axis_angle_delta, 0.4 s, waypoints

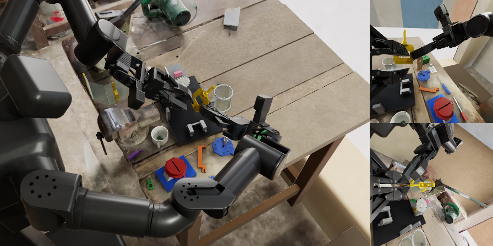R 511 -55 207, -28 93 -22, 80 10 -60, 4. L 472 -14 215, 63 -48 -60, -61 17 -78, 31. Camera 103 -640 1211, 27 47 -84, 87 -49 0

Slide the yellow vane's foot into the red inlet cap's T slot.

right position: -0.2 -0.1 -0.1; rotation: -0.14 -0.87 0.47 0.2; gripper: 0.0
left position: -6.7 5.7 1.1; rotation: -0.17 0.83 0.53 14.9; gripper: 3.2
